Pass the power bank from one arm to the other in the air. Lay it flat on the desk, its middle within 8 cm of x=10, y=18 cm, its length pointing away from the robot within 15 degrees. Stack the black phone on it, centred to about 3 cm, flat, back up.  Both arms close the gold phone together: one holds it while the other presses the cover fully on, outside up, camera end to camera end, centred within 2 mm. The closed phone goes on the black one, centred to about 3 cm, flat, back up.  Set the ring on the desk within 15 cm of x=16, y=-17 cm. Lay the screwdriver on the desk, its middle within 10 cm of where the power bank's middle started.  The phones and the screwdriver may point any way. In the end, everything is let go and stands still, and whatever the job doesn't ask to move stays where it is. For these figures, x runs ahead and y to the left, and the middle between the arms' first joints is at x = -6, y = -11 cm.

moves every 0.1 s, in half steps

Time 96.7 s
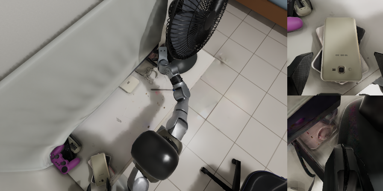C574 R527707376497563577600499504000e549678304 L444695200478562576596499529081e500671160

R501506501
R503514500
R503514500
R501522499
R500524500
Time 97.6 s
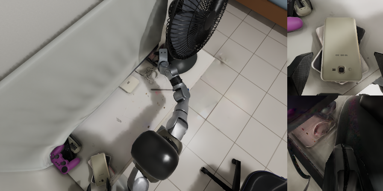C574 R528712376497563578600500504000e550680303 L444695200478562576596499529081e500671160

R503524497
R503526497
R501522499
R503522497
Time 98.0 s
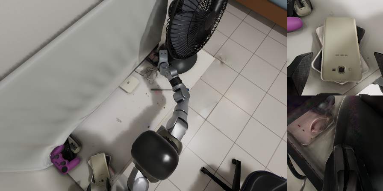C574 R528715376497563578600500504000e550681302 L444695200478562576596499529081e500671160

R507524493
R504522493
R504518493
R507526490
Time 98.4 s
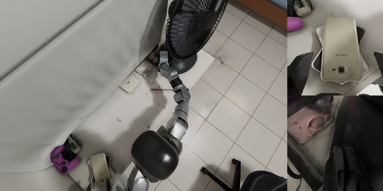C574 R529716376496562579600501504000e551682301 L444695200478562576596499529081e500671160

R509526489
R512532486
R515538483494500494500
R516538482493500496500
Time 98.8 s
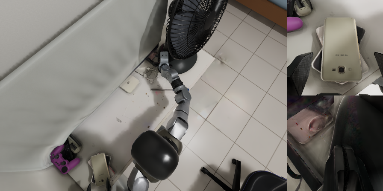C574 R529716376494559581600503506000e552683300 L444695200478562576596499529081e500671160

R520544481492502494500
R523548478490502493500
R523548478489504491500
R526548472488502490500
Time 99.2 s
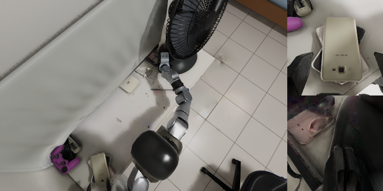C574 R529716375492556582600505506000e553684299 L444695200478562576596499529081e500671160

R533550468485504490500
R529546470486502491500
R533546468486504491500
R536546466485504490500
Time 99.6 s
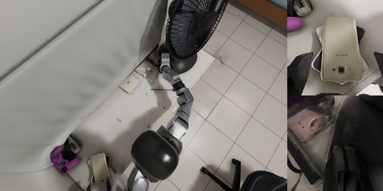C574 R530716374490555583600506508000e555685298 L444695200478562576596499529081e500671160

R538548467483506488500
R540548467483506488500
R543550464483506488500
R543550467483506488500
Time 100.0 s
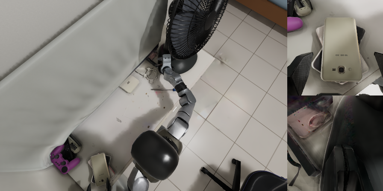C574 R531715372489554583599507508000e558685296 L444695200478562576596499529081e500671160

R545552466482506487500
R546554464482508487500
R546554464483508485500
R546554464482508487500
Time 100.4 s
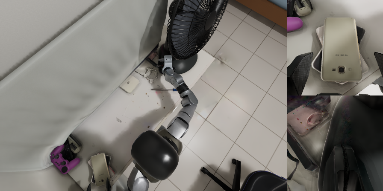C574 R533714370489554584599506509000e561685295 L444695200478562576596499529081e500671160

R548556463482508487500
R550558463481508485500
R546558467481508485500
R540560470479508487500
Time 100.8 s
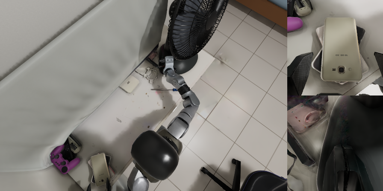C574 R534714369489553584599506509000e562685293 L444695200478562576596499529082e500671160

R539560471479508487500
R539560471479508487500
R539560471481508485500
R539560471481508485500
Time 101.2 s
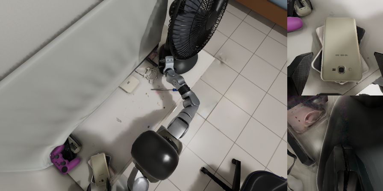C574 R535714369489553584599507509000e563685293 L444695200478562576596499529082e500671160

R539560471481508485500
R539560471479508487500
R539560471479508487500
R542566471475508485500
R545574469472508482500
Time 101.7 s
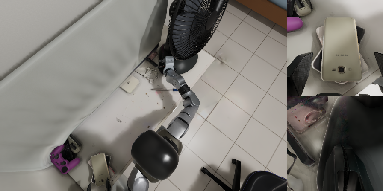C574 R535714369489554584599507509000e562685294 L444695200478562576596499529082e500671160

R549580467468510481500
R550584466468510481500
R553588463467510479500
R556594460464510476500
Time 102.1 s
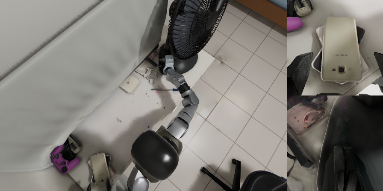C574 R534714370489556582599507508000e561684295 L444695200478562576596499529082e500671160

R559598455461510476500
R561604448460512475500
R562610444457512475500
R565614441455512473500
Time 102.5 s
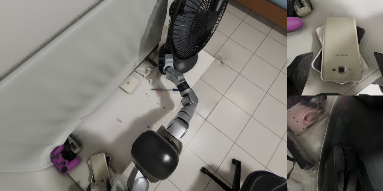C574 R534714371490559580599507507000e560683296 L444695200478562576596499529082e500671160

R568618435455510473500
R570616434458510473500
R570616434458510473500
R570614434460510472500
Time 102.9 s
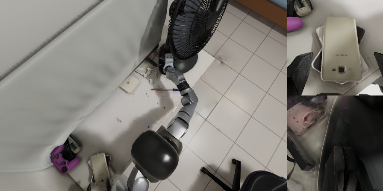C574 R534714371489560580599508508000e560683297 L444695200478562576596499529082e500671160

R570616434460510472500
R570614434460510472500
R570614434460510472500
R570614434460510472500
R570614434460510472500
R570614434460510472500
R570616434458512471500
R570616434458512471500
R570614434458510471500
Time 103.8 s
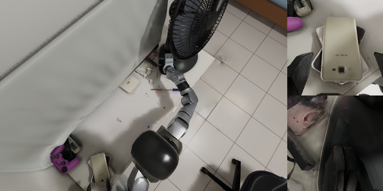C574 R534714371489560579599508508000e560683297 L444695200478562576596499529082e500671160

R570614434460510472500
R500500500500500500500
hold
R504512493
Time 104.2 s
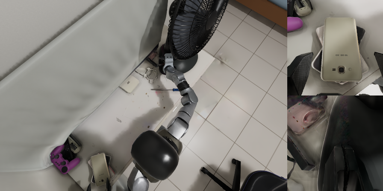C574 R534714371489560579599507508000e560682297 L444695200478562576596499529082e500671160

R512518492494502497500
R513524490493502496500
R513524490493502496500
R503510497492502494500
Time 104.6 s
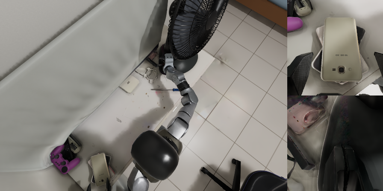C574 R534714371489560579599507508000e559682297 L444695200478562576596499529082e500671160

R491494503490502493500
R476498512488502487500
R464502523486500486500
R468508527489500486500
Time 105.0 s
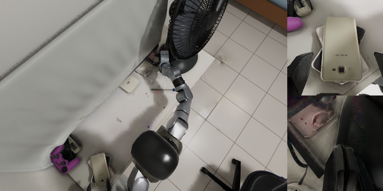C574 R528714374493567574600502507000e552680302 L444695200478562576596499529082e500671160

R482522522489500483500
R494530511493500487500
R500528506497500491500
R504524504
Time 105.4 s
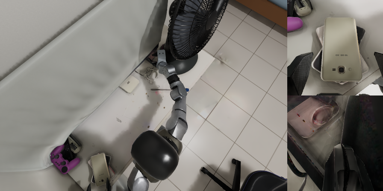C574 R527718375497570571600497507000e545678305 L444695200478562576596499529082e500671160

R506522503
R511528497497500497500
R517532492494500494500
R527536488490502490500
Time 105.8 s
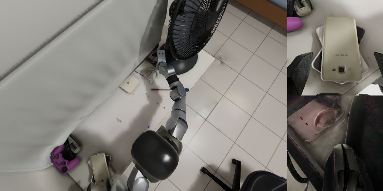C574 R525719377493568573600501509000e544679304 L444695200478562576596499529082e500671160

R533540485489504488500
R539546483485506487500
R544550480483508485500
R549554476483508483500
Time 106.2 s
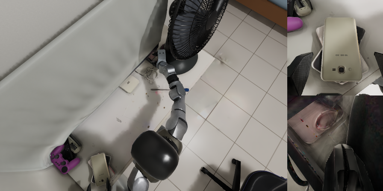C574 R525719377491569572600504508000e543678305 L444695200478562576596499529082e500671160

R552558473482508481500
R557564470481508480500
R565572466478510477500
R572576462475510474500
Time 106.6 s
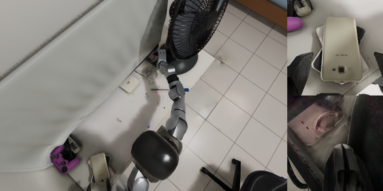C574 R525720378489568572599507509000e543678305 L444695200478562576596499529082e500671160

R576582458472510471500
R583584451472510471500
R500500500500500500500
R500500500500500500500
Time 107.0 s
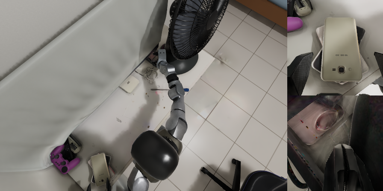C574 R525720378489569571599507509000e542678305 L444695200478562576596499529082e500671160

R517518492497500494500
R516514491496502493500
R512512492494502494500
R511510495494502494500
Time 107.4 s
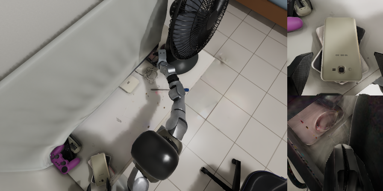C574 R525720378489568572599507509000e543678305 L444695200478562576596499529082e500671160

R511510495496502496500
R511510495497502494500
R511510495497500494500
R511510495496502493500
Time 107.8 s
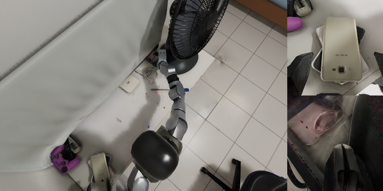C574 R525720378489568572599507509000e543678305 L444695200478562576596499529082e500671160

R511510495496502493500
R517516492496502493500
R521522491497502494500
R526524489496502496500
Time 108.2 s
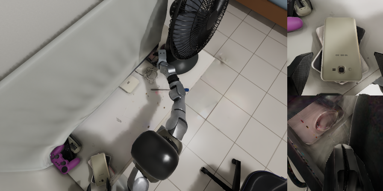C574 R525720378488568573599507510000e544679305 L444695200478562576596499529082e500671160

R529528487496502496500
R532528481494502494500
R536528477494502494500
R537530473490504493500
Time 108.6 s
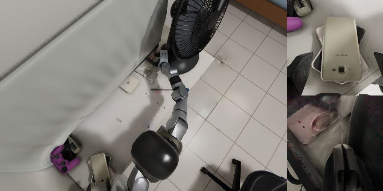C574 R528719377487565575599508510000e548680303 L444695200478562576596499529082e500671160

R536532471489504494500
R535532470489504491500
R539532468488504490500
R542534469488504487500
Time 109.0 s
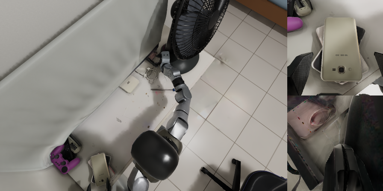C574 R529719375484564575599511511000e552681301 L444695200478562576596499529082e500671160

R545536469488504487500
R547536469488506487500
R547536469488506487500
R547538469486506488500
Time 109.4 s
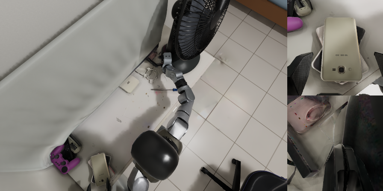C574 R532718373483564575599511512000e556682299 L444695200478562576596499529082e500671160

R547538469486506486500
R543540470486506486500
R543540470486508486500
R543540470486508488500
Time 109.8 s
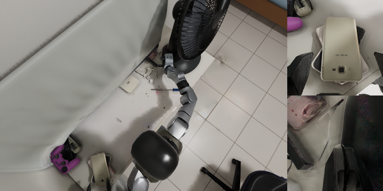C574 R534718371484563576599511512000e559682298 L444695200478562576596499529082e500671160

R545542471486506488500
R542542474485506487500
R537542475485506487500
R536542477483508485500
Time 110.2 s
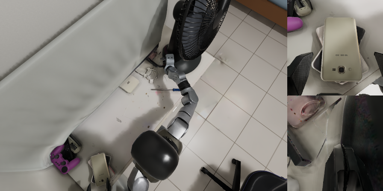C574 R535718370483563576599512512000e560682297 L444695200478562576596499529082e500671160

R536542477486506486500
R535542478486506486500
R535542478486506486500
R535544478485506487500
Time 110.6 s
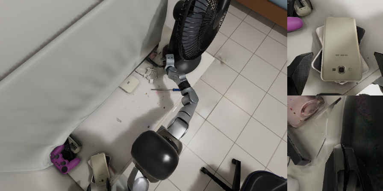C574 R535718370483563576599512512000e560682297 L444695200478562576596499529082e500671160

R535544478485506487500
R525528482486504483500
R513512485489502480500
R503500483491498479500
R491486484495496483500
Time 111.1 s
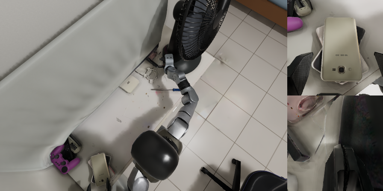C574 R535717369489567573599503512000e560681297 L444695200478562576596499529082e500671160

R489492469497496489500
R488496456497498494500
R484496449
R482498449
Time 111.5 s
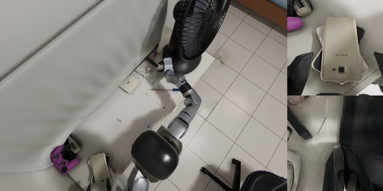C574 R535718361493570571599497512000e564682294 L444695200478562576596499529082e500671160

R485506464
R491512479
R499518493
R503520500
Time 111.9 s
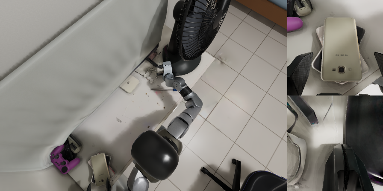C574 R534720357491569572599499513000e566684291 L444695200478562576596499529082e500671160

R511522497
R520524492
R524526488
R529522489
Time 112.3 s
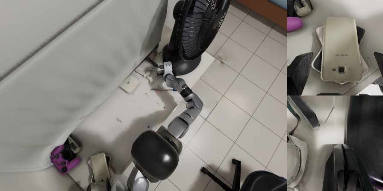C574 R533720358487566574599503515000e567684290 L444695200478562576596499529082e500671160

R537524487496502496500
R543524484494504494500
R549524484495506491500
R551524484493508490500
